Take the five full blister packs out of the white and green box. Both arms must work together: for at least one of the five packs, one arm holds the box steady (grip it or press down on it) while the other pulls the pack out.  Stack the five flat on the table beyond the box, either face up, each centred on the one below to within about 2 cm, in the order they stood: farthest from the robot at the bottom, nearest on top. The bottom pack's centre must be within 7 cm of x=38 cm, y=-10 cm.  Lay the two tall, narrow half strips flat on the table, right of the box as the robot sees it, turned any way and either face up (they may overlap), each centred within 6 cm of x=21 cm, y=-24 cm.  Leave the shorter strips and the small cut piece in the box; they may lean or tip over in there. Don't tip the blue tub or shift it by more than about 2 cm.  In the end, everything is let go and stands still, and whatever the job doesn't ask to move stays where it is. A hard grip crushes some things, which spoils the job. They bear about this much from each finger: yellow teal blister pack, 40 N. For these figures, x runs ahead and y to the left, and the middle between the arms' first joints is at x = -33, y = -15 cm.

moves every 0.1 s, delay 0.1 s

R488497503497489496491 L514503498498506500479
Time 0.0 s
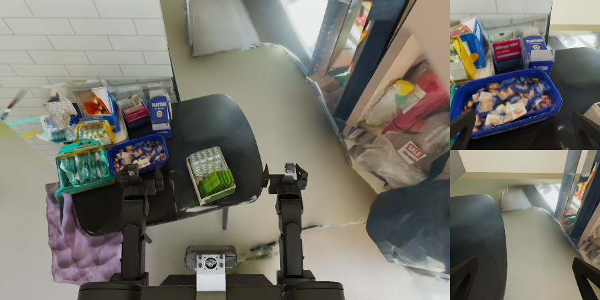C563 R551754363500534594600500500099e566766248 L434753362497533594600501503099e425766245

R473496506493477491491 L527506497496512500479
R474489511493473487484 L534507495495516501468
R475486513494474488490 L531507494495515502481
R473491511493474488484 L531507494496515501469
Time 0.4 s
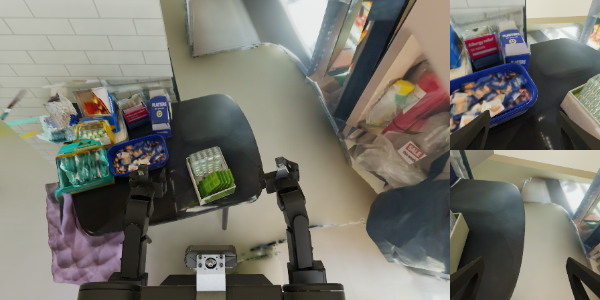C563 R540751365473545585593490534079e576762258 L446756360514539591599502484056e423766246

R472495510492474488489 L533507494496515501480
R473495511492474488484 L532509495495515502468
R474496512492474488490 L534510496495515501481
R474499512492474487486 L533514500495513501480
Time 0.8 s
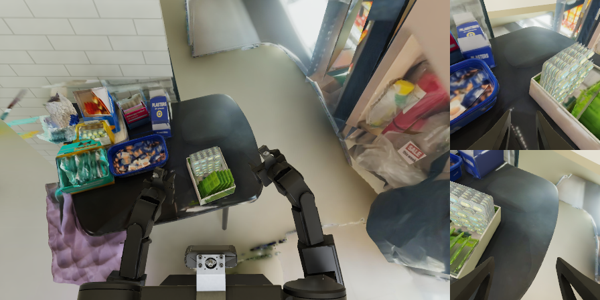C563 R527748368451559564571484569058e585754276 L461760356534545583593501462014e420765248

R475501513491475487491 L533514505496510501492
R472502513491475488487 L529515509497505501500
R472504514491475487492 L527516511498502500505
R470507515491475487488 L519510508499501499505
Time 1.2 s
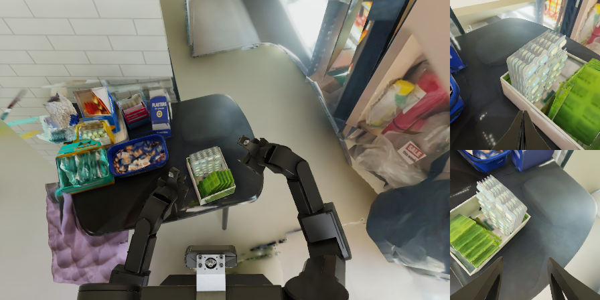C563 R515747371442573536537484592041e586740299 L472765357541548578588501453001e421765251

R465508515491475488492e485450561 L508504505499500499505
R457510514490474489490e473446562 L499500504499499500505
R460513514490474486494 L499500504
R458514516489476487488 L500499505
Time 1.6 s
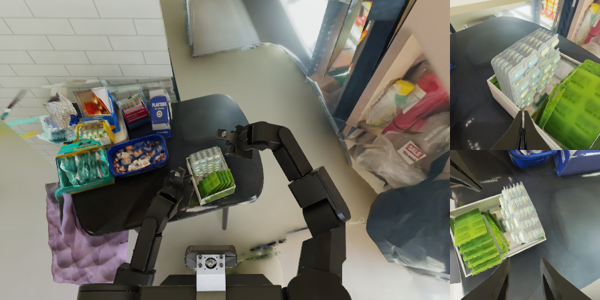C563 R500748375446584506497491600028e577721320 L474766357542548577588500452002e423766253

R456515515490476487491 L499499505
R465518513491481489500e426445537 L500499504
R474521512492486491500e425451525
R493517509495494491500
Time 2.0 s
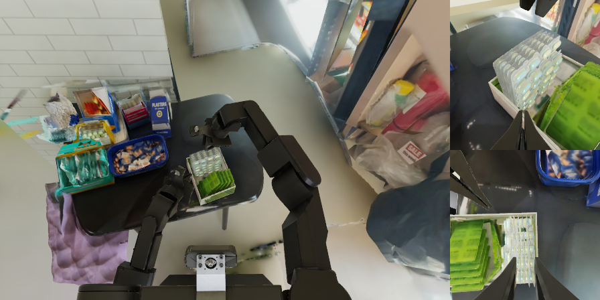C563 R486754380461591485465501594019e555705335 L474766358541549577588500453002e423766253

R494504501494501499500
hold
R502500502
R501499502
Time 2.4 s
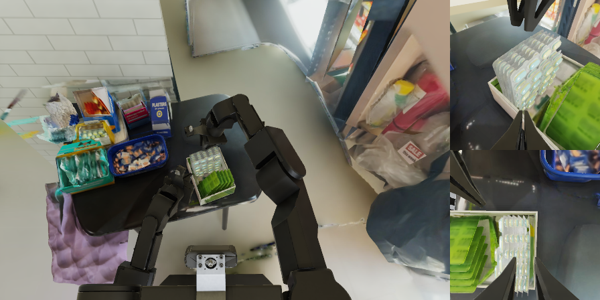C563 R484756380461590480466506594019e546700337 L474766359541549577588500453002e424766254

hold
R499498500
R498499500
R497500499
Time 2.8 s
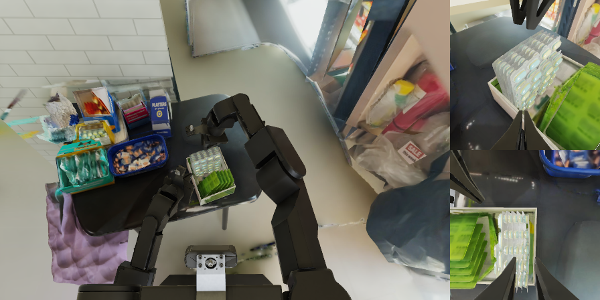C563 R485756380462590480466506594019e546700337 L474766359541549577588500453002e424766254

hold
R497498499
hold
hold
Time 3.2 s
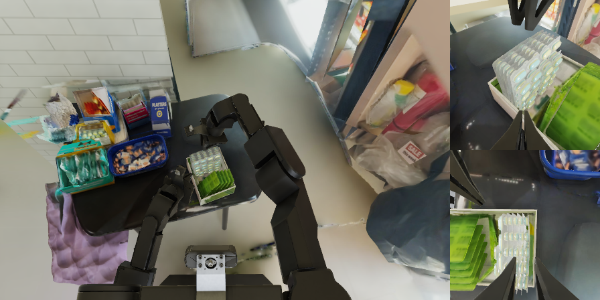C563 R485756380462590480465506594019e546700337 L474766359541549577588500453002e424766254

hold
R498505502501500500500 L507506504
R497510503502501501500 L514512509500501500500
R492510502502501503500 L513517506
R494514502502500501500e498496501 L507517501
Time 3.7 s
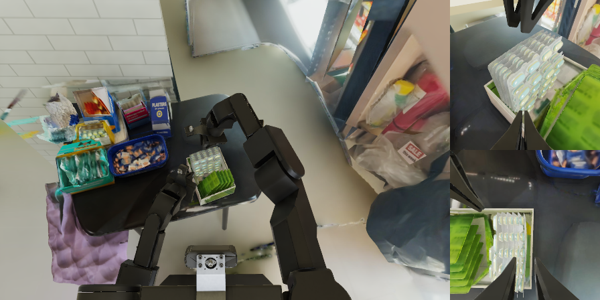C563 R484758382461591484467502594019e545700337 L477769361542548577588499453002e425766255

R495511499e497493502 L501518498
R503514498501499496500 L501518497
R503508500 L501513496
R503507499 L500508496
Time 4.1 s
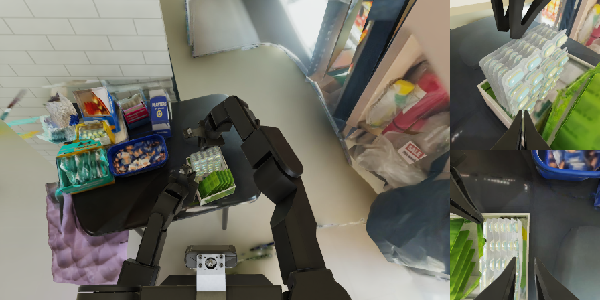C563 R482761382459590484467501594019e544698337 L477772363541547578589499453002e426766256

R504507499e500494501 L500505496
R504507499e500494501 L500505496
R508507502501499496500 L500505497
R506505506 L500505497
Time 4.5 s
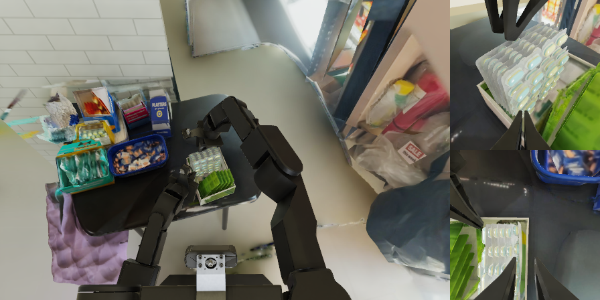C563 R481761382458589484466501594019e542696338 L477772363541547578588499453002e426766256

R504505506 L501505497
R503505506 L501505497
R503505506e476481501 L500504497
R503505507499501497500e470480499 L499504497
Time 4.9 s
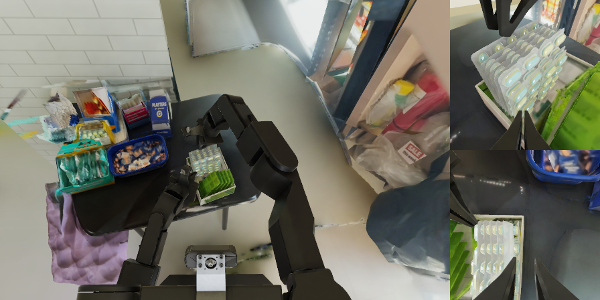C563 R480761384457589484466500594019e537691338 L478772362542547578588500453002e426766256

R506500507501501495500 L499504497
R502494505500503498500 L499504498
R505493500e513499502 L499503498
R511497497e523505502 L499503498
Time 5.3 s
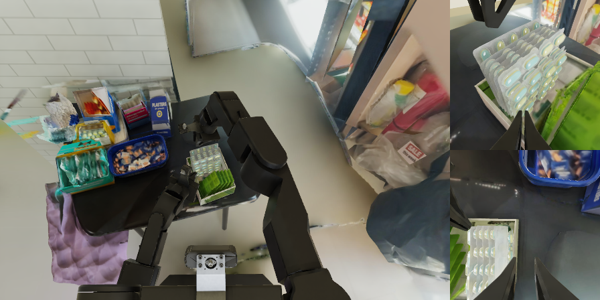C563 R478758385459590485467501594019e533687338 L478772362542547578588500453002e426766256

R516500494 L499503498
R520507489 L499503498
R511510488498500503500 L499503498
R505512491498499502500 L499503498
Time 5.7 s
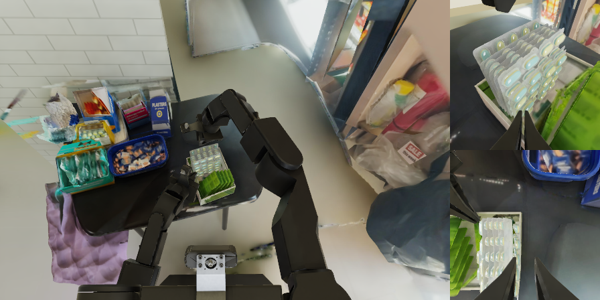C563 R482757383460591486466500594019e542690339 L478772362542547578588500453002e426766256

R504506497 L499503498
R503504498 L499503498
R503503498 L499503498
R504503499 L499503498
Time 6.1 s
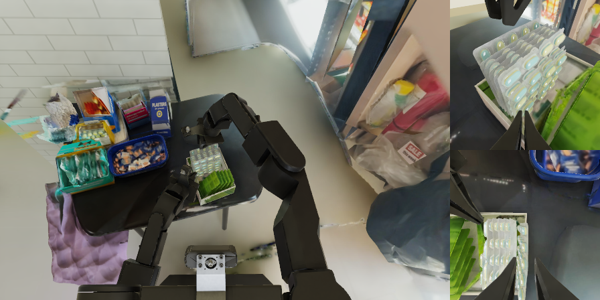C563 R482758382461591486466500594019e544693338 L478772362542547578588500453002e426766256

R504503500 L499503498
R505503500 L499503498
R505504500 L499503498
R503503499 L499503498
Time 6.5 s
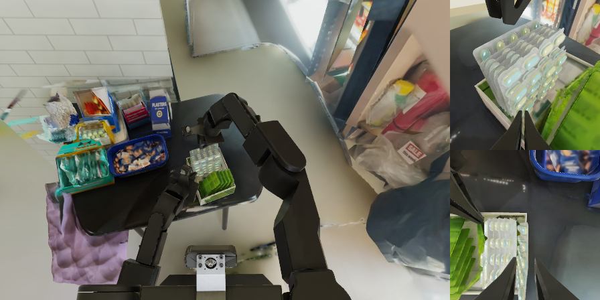C563 R482758383461591486466500594019e544693338 L478772362542547578588500453002e426766256

R500502499 L499503498
L499503498
L499503498
L499503498
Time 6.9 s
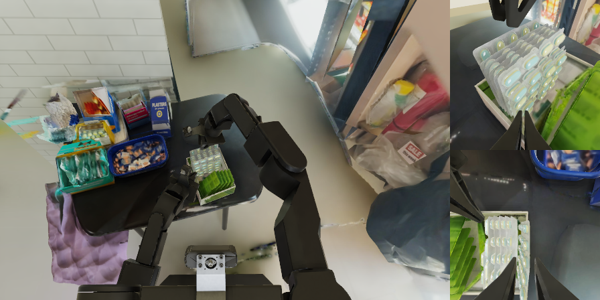C563 R483758382460590485466501594019e545693338 L478772362542547578588500453002e426766256

R500503500 L499503498
R500506500 L499503498
R500506499 L499503498
R499507498 L499503498
R498509498 L499503498
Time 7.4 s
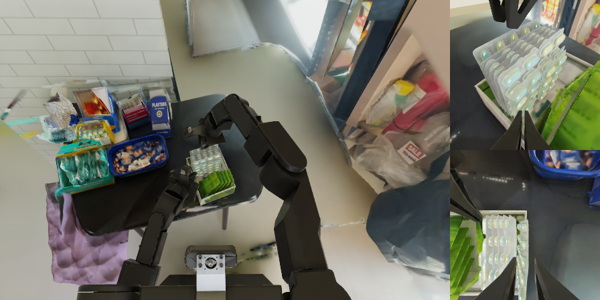C563 R482759382459590486467500594019e545693338 L478772362542547578588500453002e426766256

R500510499e493494501 L499503498
R500510499e492493501 L499503498
R503509500501499497500 L499503498
R500505503 L499503498
